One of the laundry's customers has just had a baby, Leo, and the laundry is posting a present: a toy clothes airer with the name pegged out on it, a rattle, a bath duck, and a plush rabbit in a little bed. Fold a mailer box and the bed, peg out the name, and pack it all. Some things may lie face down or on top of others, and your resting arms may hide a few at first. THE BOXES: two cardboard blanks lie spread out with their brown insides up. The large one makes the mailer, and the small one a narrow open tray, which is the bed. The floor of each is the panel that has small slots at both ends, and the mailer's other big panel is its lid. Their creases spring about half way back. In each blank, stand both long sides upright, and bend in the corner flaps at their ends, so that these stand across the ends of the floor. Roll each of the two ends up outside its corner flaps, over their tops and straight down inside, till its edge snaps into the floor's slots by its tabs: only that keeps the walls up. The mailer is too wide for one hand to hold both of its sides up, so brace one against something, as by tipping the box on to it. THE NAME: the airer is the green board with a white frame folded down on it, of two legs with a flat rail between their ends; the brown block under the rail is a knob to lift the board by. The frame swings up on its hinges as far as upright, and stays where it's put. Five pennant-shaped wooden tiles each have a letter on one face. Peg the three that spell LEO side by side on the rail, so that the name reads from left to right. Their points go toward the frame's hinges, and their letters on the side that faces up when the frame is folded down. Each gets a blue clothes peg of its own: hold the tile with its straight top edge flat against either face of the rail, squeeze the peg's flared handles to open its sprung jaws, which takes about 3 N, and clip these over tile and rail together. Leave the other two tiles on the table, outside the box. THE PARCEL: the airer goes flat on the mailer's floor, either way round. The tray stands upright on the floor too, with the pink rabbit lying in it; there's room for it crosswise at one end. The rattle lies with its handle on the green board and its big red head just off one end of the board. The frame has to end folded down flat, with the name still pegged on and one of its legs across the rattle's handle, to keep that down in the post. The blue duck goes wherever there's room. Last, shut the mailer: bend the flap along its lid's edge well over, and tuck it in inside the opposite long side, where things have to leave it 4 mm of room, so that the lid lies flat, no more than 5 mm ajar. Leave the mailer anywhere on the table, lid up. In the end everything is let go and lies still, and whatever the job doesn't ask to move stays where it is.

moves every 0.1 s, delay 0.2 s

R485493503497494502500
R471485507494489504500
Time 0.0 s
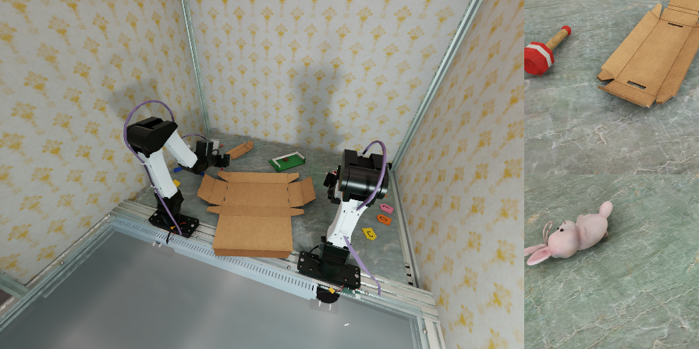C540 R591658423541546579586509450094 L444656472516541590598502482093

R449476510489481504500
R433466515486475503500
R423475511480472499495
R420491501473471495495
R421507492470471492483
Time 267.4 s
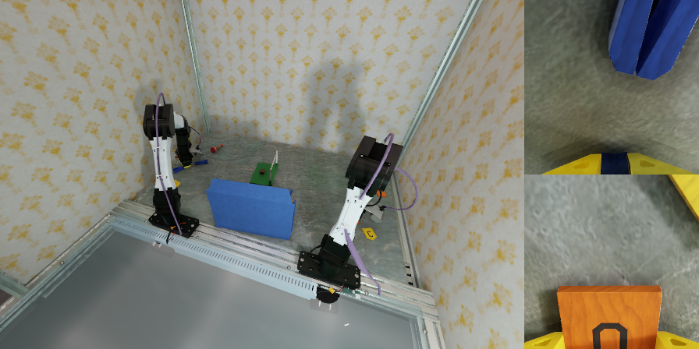C540 R595677388499600499446499416039 L395678475489599491559499420010

R476453547521459501500 L561416495532485484500
R473457546523458500500 L571430503533485482500
R472459546524457500500 L574443506532484481500
R473460548526457500500 L576451511531484481500
R475460553529457500500 L577451515532484480500
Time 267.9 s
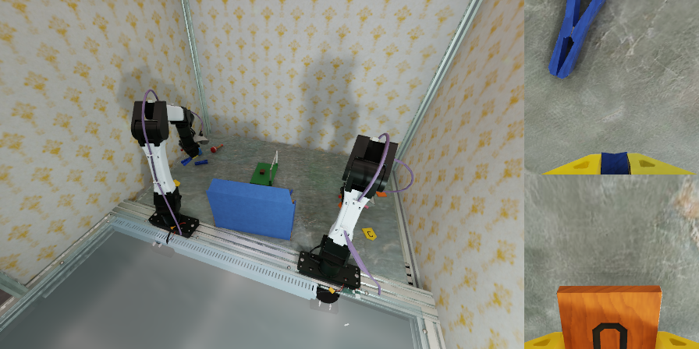C540 R586670399493599512487511401039 L415656469503599516569510429010

R476460557532457500500 L578448518534484479500
R475462559534457500500 L576446519535483479500
R474466558535457500500 L574443519536482478500
R473470558535457501500 L571439520538480477500
R472473557535457501500 L569434521540479476500
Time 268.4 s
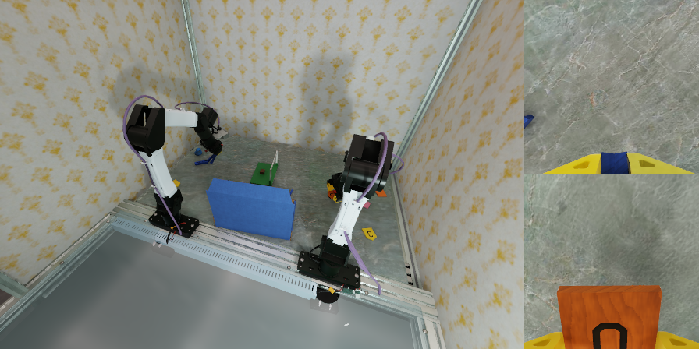C540 R576665412479593529534534412039 L448648468518589542578513439010

R471472558537457501500 L567429523541478474500
R470471557539457501500 L567426524541477471500
R469470556540458501500 L566429525540477469500
R469469555541459502500 L567437524536479468500
R468468553542459502500 L570434523535480466500
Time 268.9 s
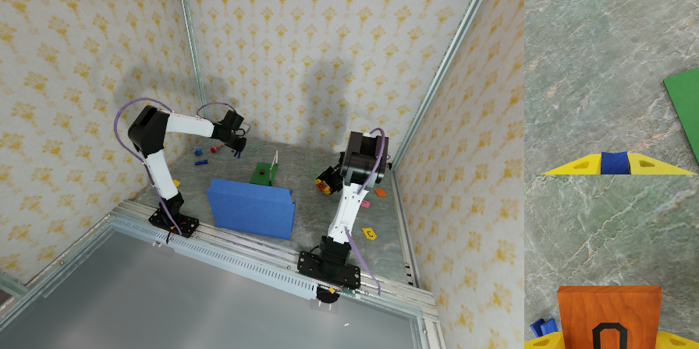C540 R566665426458582539566558451039 L478638469525565571587516454010

R467468552544460502500 L568428521534482463500
R465468550544461502500 L566426517532484461500
R464467549545461502500 L547436512526486465500
R464467549546462502500 L532447510521487469500
R464466547547463502500 L513450508516489475500
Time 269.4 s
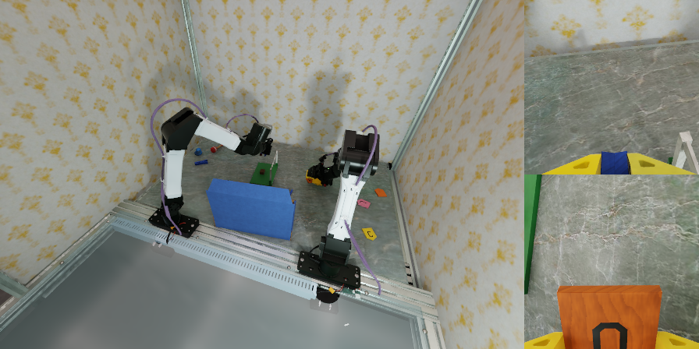C540 R555666440436565542573567507039 L507637472527537589594507468010

R464467544548465503500 L505449508513491479500
R464467542548466503500 L501448507511493482500
R464468541548467504500 L501450505510495483500
R465468537546470504500 L501453504509495485500
R467469531543472505500 L501455504508496486500
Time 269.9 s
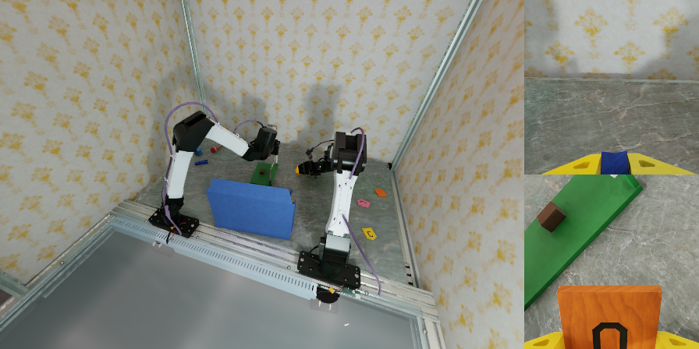C540 R544666455420547537558551563039 L513635474525526593597499474010

R470471523538476505500 L501459503507497487500
R473472519534479506500 L500467501506498490500
R476474512528482506500 L499476499504499493500
R479475510524484507500 L499482498502500496500
R484475506517488506500 L499487498
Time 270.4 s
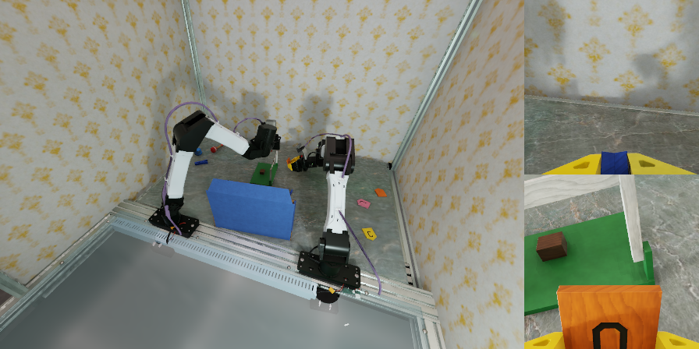C540 R534665467410533530536515592039 L513628475524518595597492477010

R488475502511492506500 L499493499
R491475499507494506500
R492475499505495506500 L501504500
R493476500505496506500 L501505500
R493476500504496506500 L501505500
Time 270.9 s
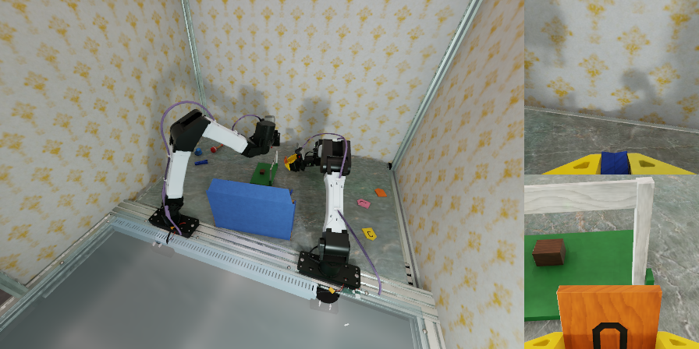C540 R531665469408528526528503596039 L513623475524515596597488477010

R494477500504496505500 L501505500
R495480501503497504500 L501504500
R497486501502498502500 L501505500
R499493499 L501504500
R500497500 L501504500
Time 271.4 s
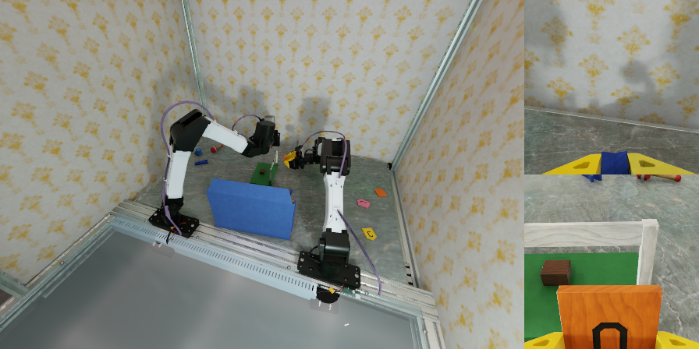C540 R530660469406523524525501597039 L513623475524515596597488477010

R501498500 L501504500
R501498501 L501504500
R501498501 L501504500
R501498501 L501503500
R501498501 L501503500
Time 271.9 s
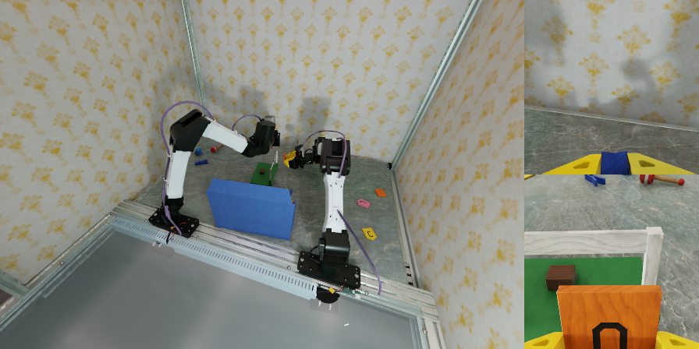C540 R529659469405522523524502597039 L513623475524515596597488478010

R501498501 L501503500
R501498501 L501502500
R501498501 L501502500
L501502500
L501502500
L500502500
L500502500
L500502500
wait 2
R494499500 L501507499
R487499500502500500500 L502512497
R481499499 L503517495501500500500
R478499499 L503520494
R482499501 L502519494
R489500503 L499520495
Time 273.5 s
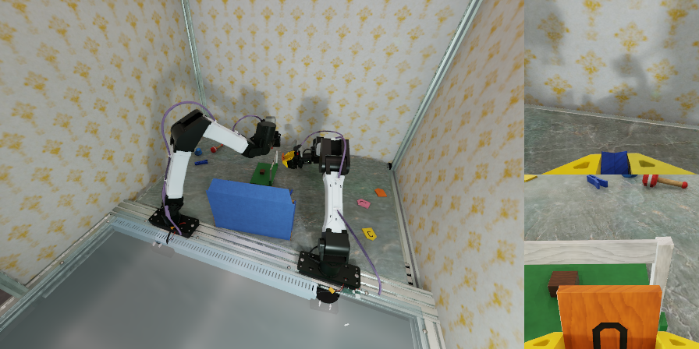C540 R526659468405522522523501597039 L514624474525515596596488476010

R495501504 L497519496
R497502503 L496520496501497500500
R497503501 L496519496501497501500
R495504501 L495518497501497501500
R493504501 L493516498501497501500
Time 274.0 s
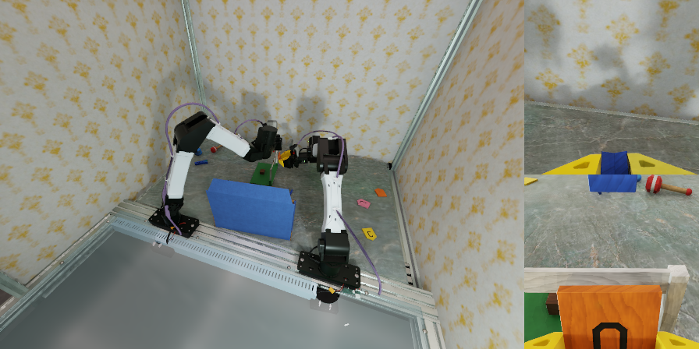C540 R523658469405521522522500597039 L516627473527515595596488475010

R492503501 L492516499501497501500
R491504501 L492517499501496501500
R494505500 L492516499501496502500
R496504500 L492515499500497502500
R498504500 L492513499500497502500
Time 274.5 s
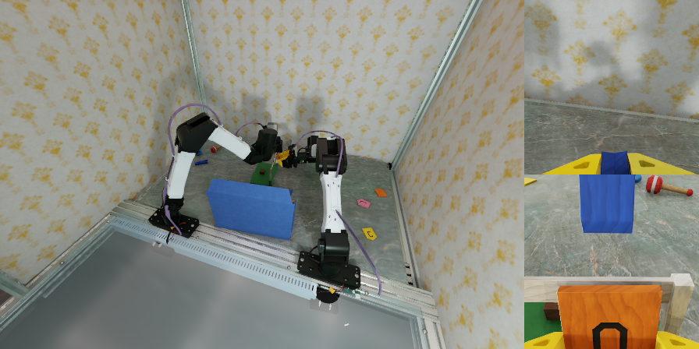C540 R521659470405521522522500597039 L517630472527514595596487474010

R498504500 L492512499500497502500
R498504500 L492512499500497502500
R498503500 L492512499500497502500
L493510499501497502500
R499498501 L495506500
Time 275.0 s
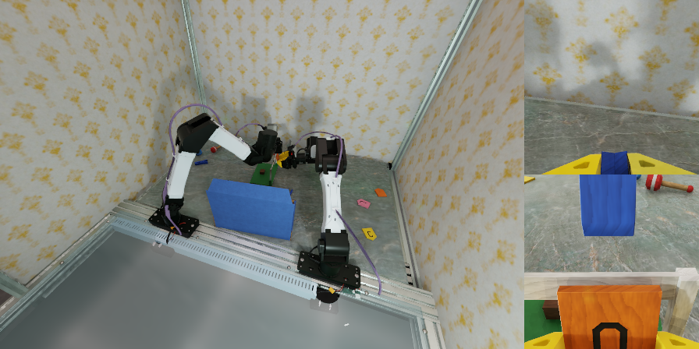C540 R520660469405522523523501597039 L516631472527514595596487475010

R500497501 L498502500
R500498500
hold
hold
hold
